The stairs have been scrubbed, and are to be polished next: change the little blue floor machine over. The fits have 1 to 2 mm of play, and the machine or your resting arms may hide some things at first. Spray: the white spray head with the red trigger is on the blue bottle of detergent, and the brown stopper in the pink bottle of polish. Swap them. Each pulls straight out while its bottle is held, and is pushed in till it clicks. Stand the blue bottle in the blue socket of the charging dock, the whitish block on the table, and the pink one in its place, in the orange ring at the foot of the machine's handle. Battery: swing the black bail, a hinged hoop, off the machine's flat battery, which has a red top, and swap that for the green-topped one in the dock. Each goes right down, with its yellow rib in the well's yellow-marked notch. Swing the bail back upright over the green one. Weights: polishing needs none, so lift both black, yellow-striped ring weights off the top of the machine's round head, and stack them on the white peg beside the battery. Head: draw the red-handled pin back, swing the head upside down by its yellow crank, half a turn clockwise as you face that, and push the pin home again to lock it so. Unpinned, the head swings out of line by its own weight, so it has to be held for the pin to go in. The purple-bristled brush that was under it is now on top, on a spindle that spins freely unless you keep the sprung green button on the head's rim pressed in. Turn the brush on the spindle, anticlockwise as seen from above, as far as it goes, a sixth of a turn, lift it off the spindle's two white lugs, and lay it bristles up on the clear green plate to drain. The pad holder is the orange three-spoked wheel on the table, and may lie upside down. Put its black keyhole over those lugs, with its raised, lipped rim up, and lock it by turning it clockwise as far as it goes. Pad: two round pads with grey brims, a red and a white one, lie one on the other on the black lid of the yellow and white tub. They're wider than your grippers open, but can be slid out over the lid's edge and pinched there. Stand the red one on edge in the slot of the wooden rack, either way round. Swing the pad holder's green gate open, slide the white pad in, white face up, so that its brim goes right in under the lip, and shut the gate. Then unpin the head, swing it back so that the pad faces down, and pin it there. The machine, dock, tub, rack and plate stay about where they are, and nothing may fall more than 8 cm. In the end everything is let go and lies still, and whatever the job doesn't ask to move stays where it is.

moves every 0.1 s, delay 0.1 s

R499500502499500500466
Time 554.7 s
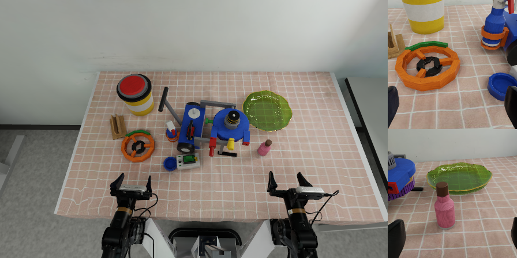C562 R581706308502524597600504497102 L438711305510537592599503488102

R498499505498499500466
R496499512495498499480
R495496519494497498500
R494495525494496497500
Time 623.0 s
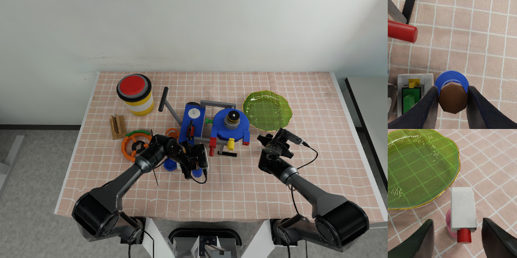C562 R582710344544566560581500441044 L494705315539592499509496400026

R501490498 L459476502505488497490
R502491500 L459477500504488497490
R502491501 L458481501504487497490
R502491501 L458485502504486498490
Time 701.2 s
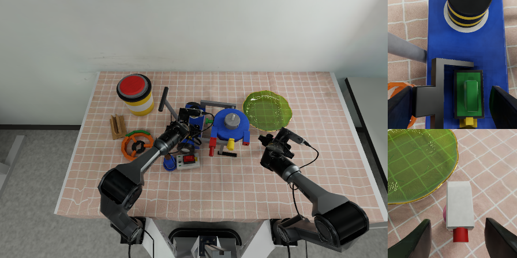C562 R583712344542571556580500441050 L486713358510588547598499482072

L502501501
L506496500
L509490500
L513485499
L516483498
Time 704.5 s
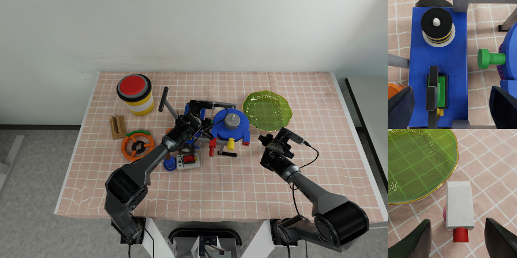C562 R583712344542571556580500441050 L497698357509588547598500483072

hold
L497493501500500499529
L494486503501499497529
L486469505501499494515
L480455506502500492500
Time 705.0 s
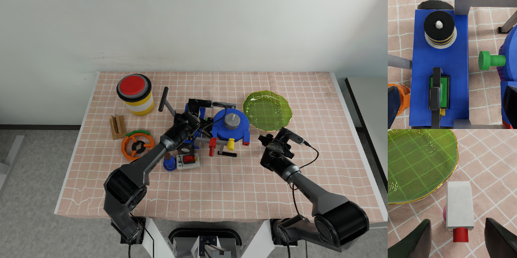C562 R583712344542571556580500441050 L495696358510587548599498483100

L476444504503501491500
L475440501504503490500
L475442500505504490500
L476446501505505490500
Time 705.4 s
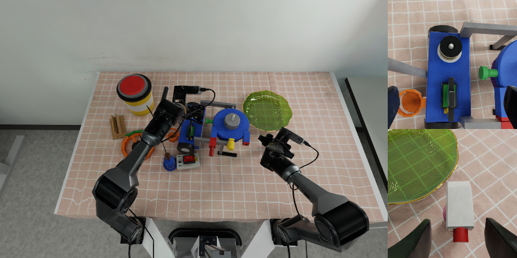C562 R583712344542571556580500441050 L487677360520584551598487483100

L475456510505505490500
L474464518505505490500
L475476526504504491500
L476487531503503492500
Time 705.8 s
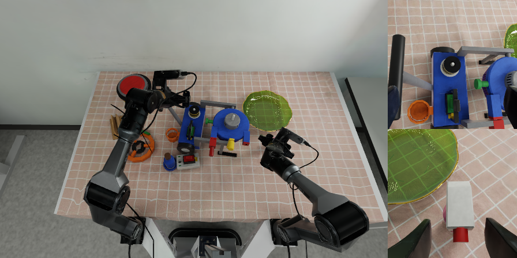C562 R583712344542571556580500441050 L478660364532577556595476478100

L478497532502503492500
L477501532502502493500
L475500532504502493500
L473497532505501493500
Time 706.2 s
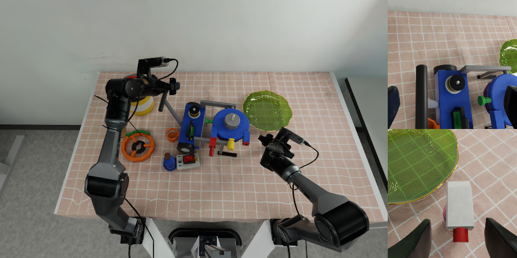C562 R583712344542571556580500441050 L468656376541570558591468474100

L481499524503501495500
L480499524504501495500
L476500525505501495500
L472501527506501495500
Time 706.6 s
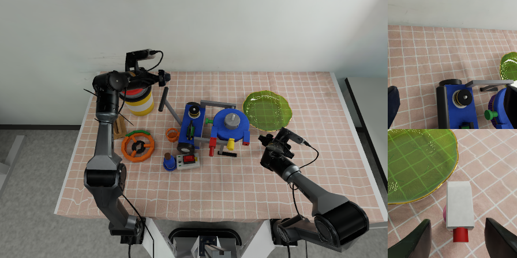C562 R583712344542571556580500441050 L461655383545565561589465472100

L468506530507502495500
L468509531507503496500
L472511530507503497500
L474516530508504498500
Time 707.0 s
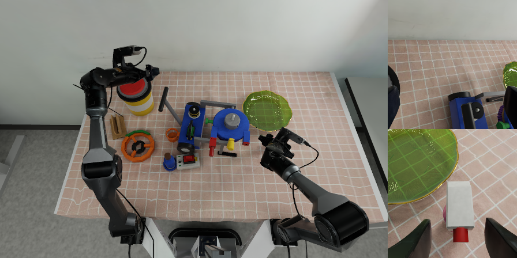C562 R583712344542571556580500441050 L450656391549558565587462468100

L475521530508504499500
L475524531508504499500
L474527530508504499500
L473528529508503499500
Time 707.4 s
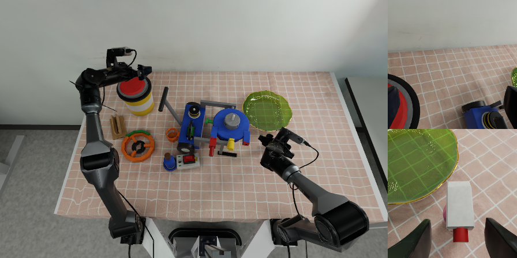C562 R583712344542571556580500441050 L442662400553553566584464460100

L473528528509503500500
L481520520507502500500
L480520518507501500500
L477522519507500500500
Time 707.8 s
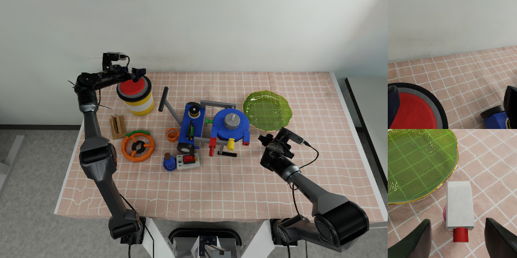C562 R583712344542571556580500441050 L434670407556547568583468454100

L471526522508500500500
L477522517506499499500
L476523515506499499500
L477523514506499499500
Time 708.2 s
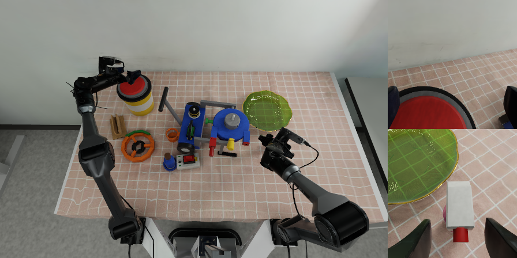C562 R583712344542571556580500441050 L426677412557542571582472451100

L477525514506499499500
L480523512504498500500
L485520509503498500500
L490518507
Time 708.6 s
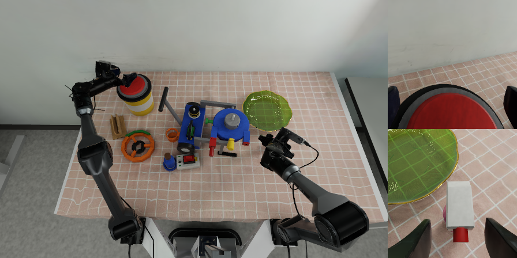C562 R583712344542571556580500441050 L420683416556538574583476449100

L494518506502499499500
L495520505
L495520504
L495517503
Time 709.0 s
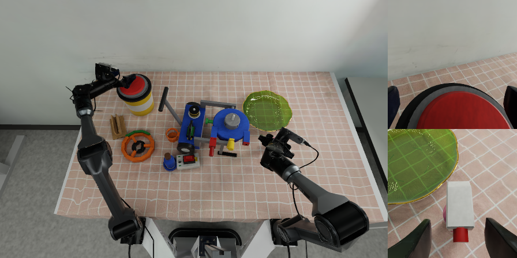C562 R583712344542571556580500441050 L418686417556535575583478448100

L496516503
L497517503
L498518503
L498517503498498498500
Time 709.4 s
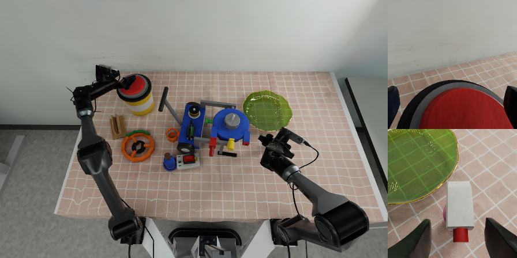C562 R583712344542571556580500441050 L418688417556535575583478448100

L498514502
L499511502
L500509502
L500507502
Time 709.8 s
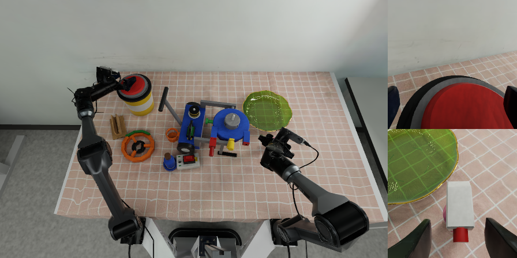C562 R583712344542571556580500441050 L417691417555535575583478449100

L500507502
L500506501
L501506501
L500505501
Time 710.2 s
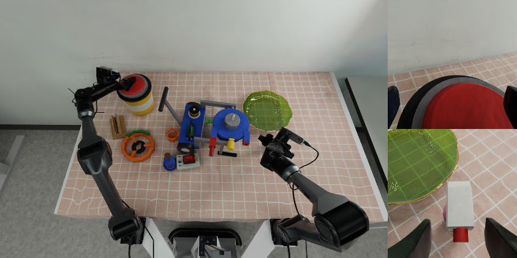C562 R583712344542571556580500441050 L417691417555535576584477450100

L500503500
hold
hold
hold
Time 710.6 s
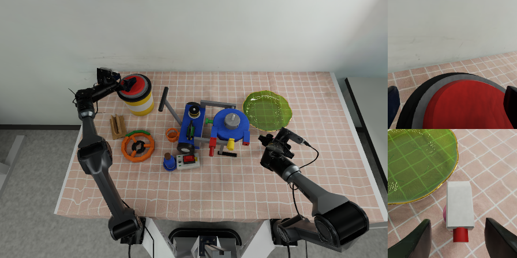C562 R583712344542571556580500441050 L417693417555536576584476451100

hold
R502502502 L501499499
R503504503 L503499498
R506509508 L505499496
R510514512 L507497494
R512518515 L508494495
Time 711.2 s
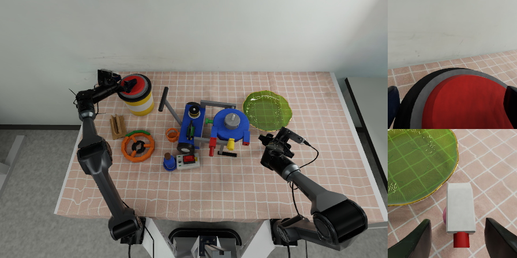C562 R584714345542571556580500440050 L417695416555536575584475451100

R513520516 L508493496
R511517514 L506493497
R509513511 L504493498
R505507506 L503493499
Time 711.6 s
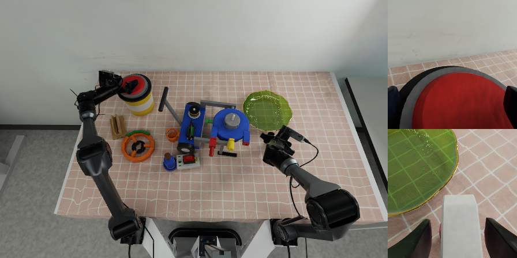C562 R588720350542572556580500440050 L419695415555536575584475451100

R503504503 L503494499
R502502501 L504494499
R502501500 L505494498
L508494496
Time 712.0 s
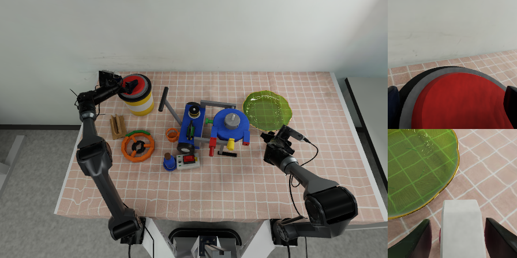C562 R588721351541571556581500441050 L419694415554536576584476451100

L510497495
R501501500499500500460 L511498493
R501501500499500500460 L512499493
R500501500499500500465 L511499494
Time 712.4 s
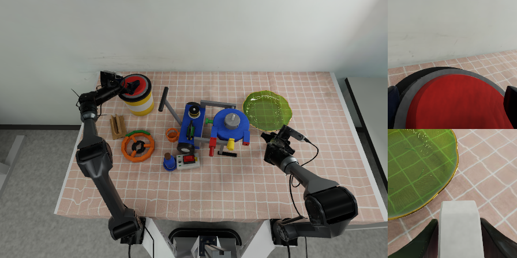C562 R589721351541572556580500440031 L421693413554536576584476451100

R500500500499500500474 L509499495
R500497500500500500474 L505499497
R500494500500500500474 L503499499
R500484500
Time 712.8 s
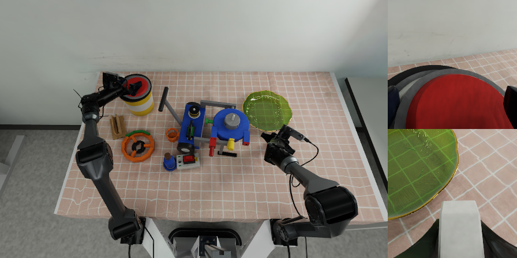C562 R589721351541572556581500441027 L424693412554536576584476451100

R500474500
R496461501503499499490
R493451502506498498490
R490450502506498497490
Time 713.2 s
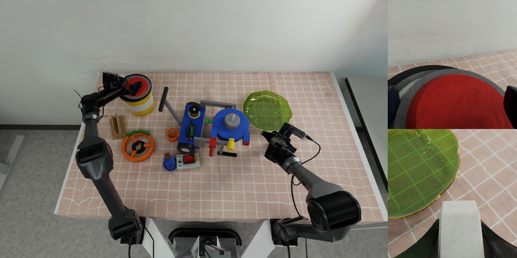C562 R588715351541572556581499442027 L424693412554536576584476451100

R486451500506496498490
R484451497506496498490
R483450496506495499490
R488461496505496499490
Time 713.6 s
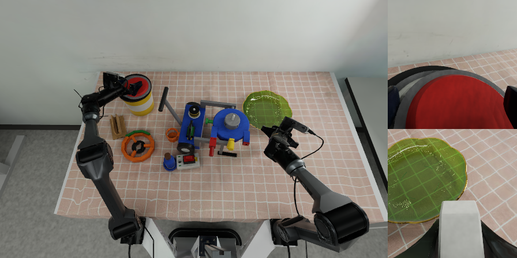C562 R584702351540569561584500445027 L424693412554536576584476451100

R489461493505496500490
R487459490505495500490
R484453488505494501490
R488462491504495501490
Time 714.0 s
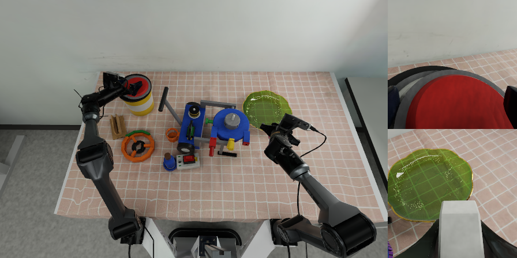C562 R579691349537566565586501450027 L424693412554536576584476451100

R489463487504495501490
R487461483504494502490
R485455480504492502490
R489464485503494502490
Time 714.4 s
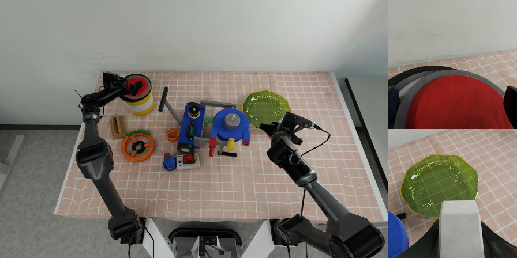C562 R575681345532565569589503455027 L424693412554536576584476451100

R487465485503493502490
R483463483502490502490
R482462483503489502490
R476463487502487502490
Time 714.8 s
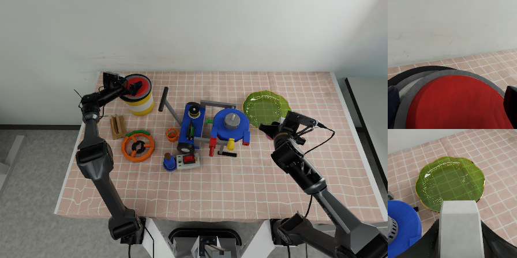C562 R570671340525565571593505463027 L424693412554536576584476451100

R470465492502486502490
R471470495501487502490
R467476500501487501490
R463481506500487499490
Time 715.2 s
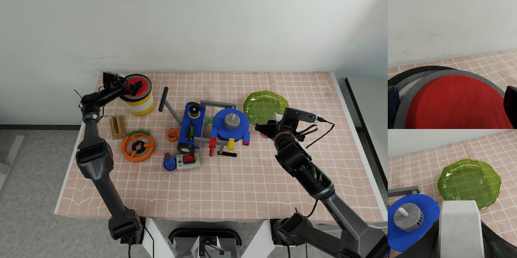C562 R561662338513565575597507477027 L424693412554536576584476451100

R458483509500486499490
R470486506501490499490
R469487505501491500490
R464486506501490500490
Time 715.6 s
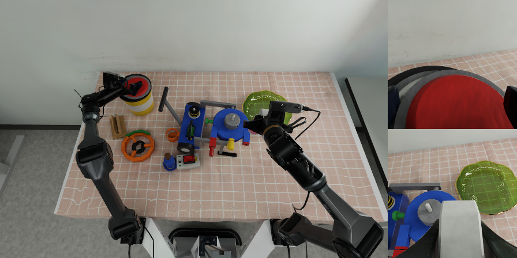C562 R550659341505566575599504489027 L424693412554536576584476451100

R457484507501487500490
R467487504502490500490
R467488503502490500490
R463488503502489500490
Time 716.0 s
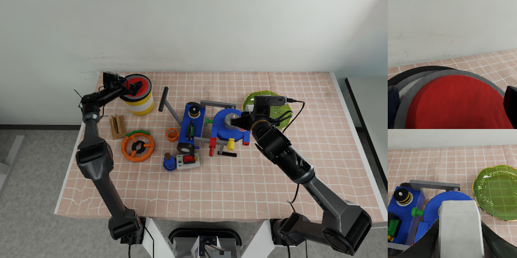C562 R539657344498567574600503500027 L424693412554536576584476451100

R456487504502487500490
R467489502502490501490
R466492503502491501490
R462494505502491501490
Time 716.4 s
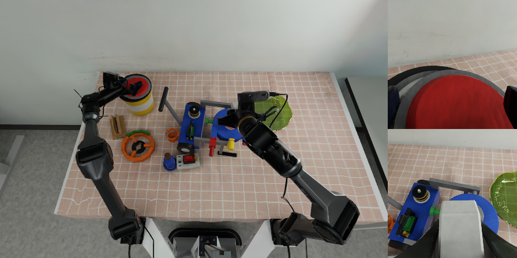C562 R527656345491568573599501511027 L424693412554536576584476451100

R456494507502489501490
R454500508502489501490
R454503509502490502490
R455504510502491502490
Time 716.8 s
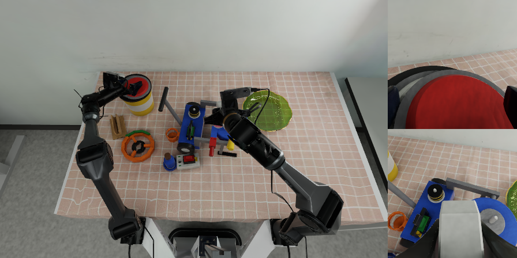C562 R515659349486569571598499520027 L424693412554536576584476451100

R467499506502494503490
R468500505502494503490
R466503507503494503490
R460506509503493503490
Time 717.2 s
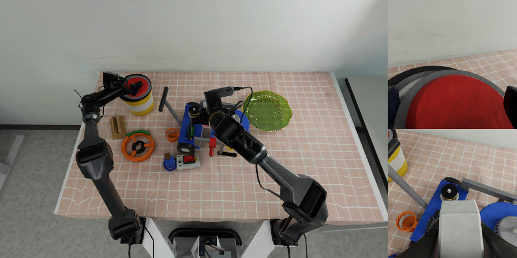C562 R505664352483570569597499525027 L424693412554536576584476451100

R468503506503494503490
R468504505502495503490
R466505505502495503490
R461508506502494503490
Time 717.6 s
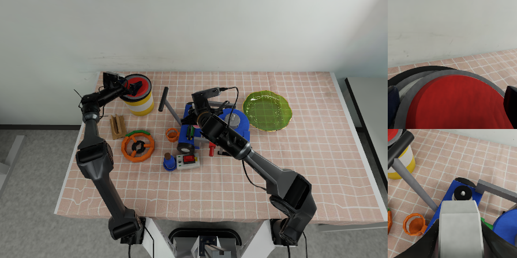C562 R495671355481571568596498529027 L424693412554536576584476451100

R469504503502494503490
R470506502502494503490
R467507502502494504490
R463510503503494504490
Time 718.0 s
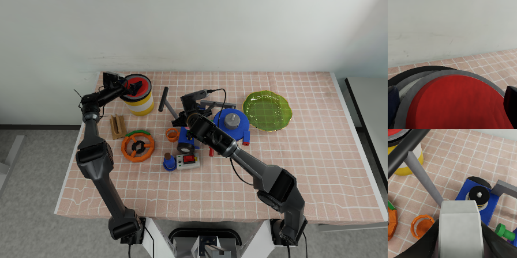C562 R487679358479573566594497533027 L424693412554536576584476451100

R470505501502495504490
R470507500502495504490
R471511500501495503490
R471515500501495502490
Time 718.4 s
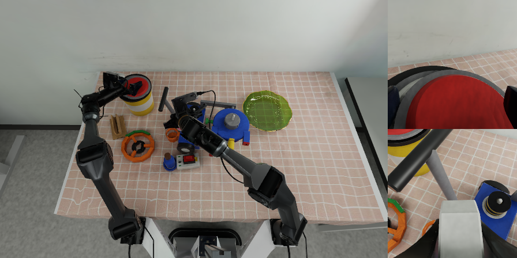C562 R476684359474571565592499539027 L424693412554536576584476451100

R475517499500496501490
R483514499
R489512498
R492509498499499500490
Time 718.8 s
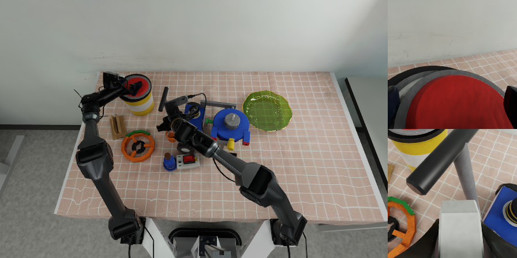C562 R470690360471571564591499542027 L424693412554536576584476451100

R494508498
R494505498
R494499498
R493496498501499503490
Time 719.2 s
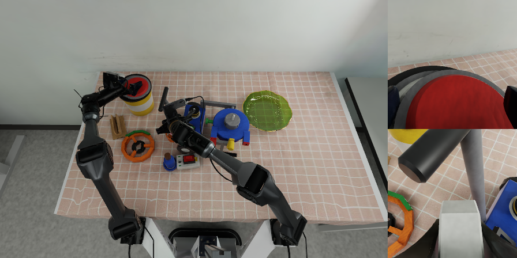C562 R469696360473573563591497542027 L424693412554536576584476451100

R492495497502498503490
R491495497502498504490
R491492497502498504490
R493489498502499504490
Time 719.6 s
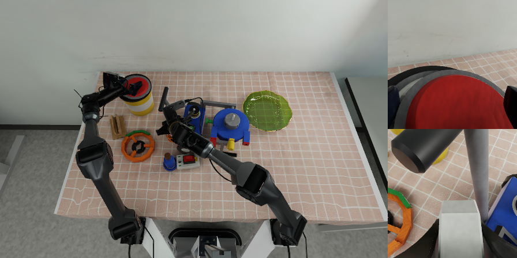C562 R468699360473574562590497543027 L424693412554536576584476451100

R494487498502499504490
R493486497502499504490
R494486497502499504490
R494486498502499504490
R495486498502499504490
R496488499502499503490
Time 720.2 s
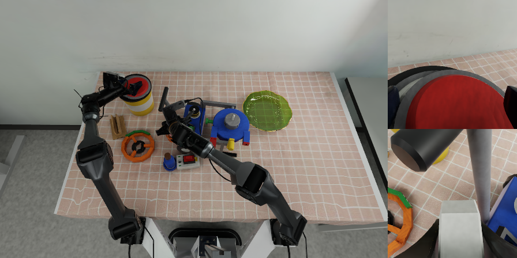C562 R468699360472573562590497543027 L424693412554536576584476451100

R497491498
R498493499
R500495499
R500497500
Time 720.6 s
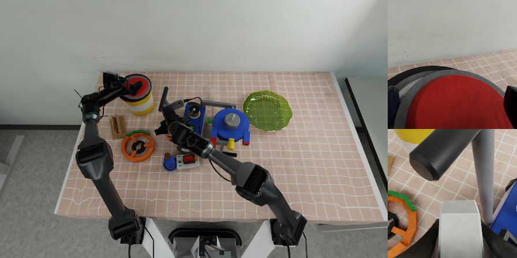C562 R467697360470572563590499544027 L424693412554535576584476451100

hold
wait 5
R500503500 L501500499
R501504500 L503500498
R500508500 L506500496
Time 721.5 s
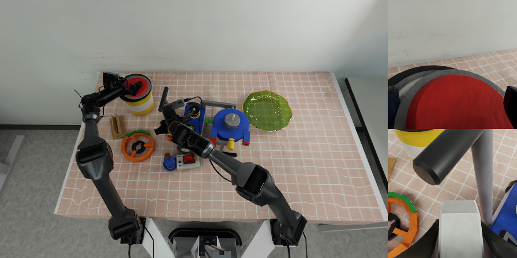C562 R467696360470572563590499544027 L424693412554536576584476451100

R500511500 L510500494
R500511500 L510500495
R500509501 L508500496
R501505501 L505501498
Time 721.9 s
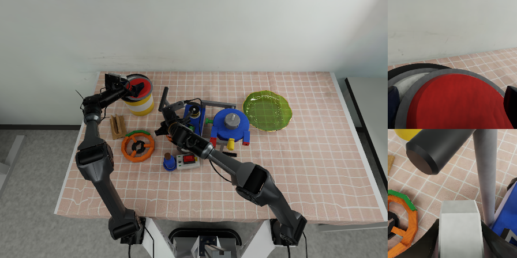C562 R466699360470572563590499544027 L427693409555535576583476450100

R501503500
R501502500
hold
hold
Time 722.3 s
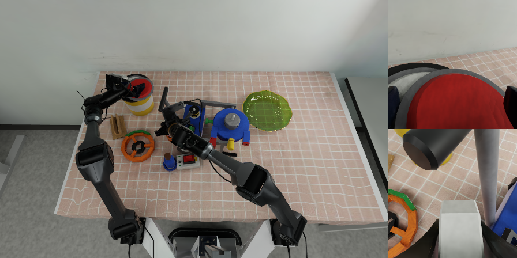C562 R466700360470572563590499544027 L428693409555535576584476450100

hold
R501502500
R500502500
R500505501
